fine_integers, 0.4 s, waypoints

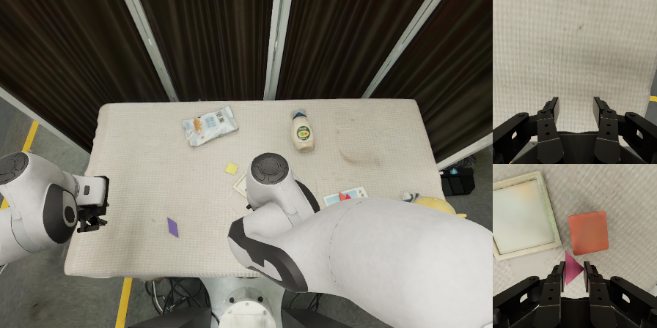R 376 -51 82, 0 0 -100, -78 -62 0, 22. L 361 400 111, 0 0 -100, -99 -11 0, 42. Camera 183 -17 866, 40 2 -92, 1 -100 -1
37581,-5131,8152,28258,-13662,-19,2186,36084,40025,11081,23430,-20897,13,4216

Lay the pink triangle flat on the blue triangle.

39497,-20299,8068,28297,-13655,-14,0,36065,40031,11083,23428,-20903,27,4185
